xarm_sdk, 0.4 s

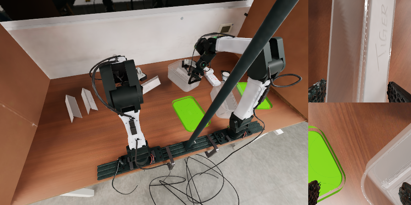R 360 -144 136, 10 37 -92, 92 -39 -6, 82. L 355 193 113, 13 -38 -91, -88 -46 7, 61. Camera -168 234 667, 59 -16 -79, -26 -96 0
right.set_servo_cartesian([360.3, -144.3, 136.0, -176.2, -22.5, 65.3])
right.set_gripper_position(781)
left.set_servo_cartesian([355.3, 192.5, 112.6, 175.8, -23.5, -60.8])
left.set_gripper_position(581)

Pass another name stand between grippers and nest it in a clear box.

right.set_servo_cartesian([337.5, -123.2, 141.8, -177.8, -27.5, 78.4])
right.set_gripper_position(782)
left.set_servo_cartesian([340.4, 146.9, 144.5, 179.3, -27.4, -75.6])
left.set_gripper_position(547)
